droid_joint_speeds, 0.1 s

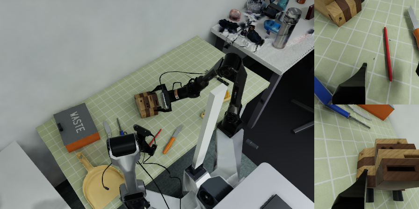R joints 26 97 -30 -26 -33 -29, 327 -78 90, 62 57 -54, 77 -31 56, 89. L joints -28 92 -16 66 -34 -25, 183 85 38, 21 -66 -72, -95 -31 1, 87. Camera -321 443 1147, 47 -39 -79, -64 -77 0

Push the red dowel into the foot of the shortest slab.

[0.00, 0.02, 0.00, 0.01, -0.02, -0.02, 0.11, -0.02, 0.01, 0.00, -0.03, -0.01, 0.02, 0.14]
